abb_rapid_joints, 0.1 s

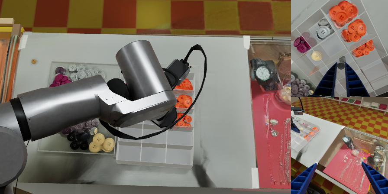R joints 57 -57 -93 -123 50 -76 61, 239 -410 223, 73 32 -61, 39 -92 -1, 102. L joints -121 39 -96 -86 -66 -69 -119, 397 -20 51, 11 -9 -99, -63 -78 0, 17. Camera 126 19 888, 35 -2 -93, -6 -100 0
T_ROB_R: MoveAbsJ [56.6,-57.3,-93.4,-122.8,50.0,-76.1,61.5], vmax, fine, tool0;
T_ROB_R: g_MoveTo 102.2;
T_ROB_L: MoveAbsJ [-121.4,38.5,-96.3,-85.8,-65.6,-69.4,-119.3], vmax, fine, tool0;
T_ROB_L: g_MoveTo 16.6;

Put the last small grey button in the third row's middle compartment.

T_ROB_L: MoveAbsJ [-119.0,37.6,-95.3,-85.4,-67.5,-69.3,-120.1], vmax, fine, tool0;
T_ROB_L: g_MoveTo 2.2;
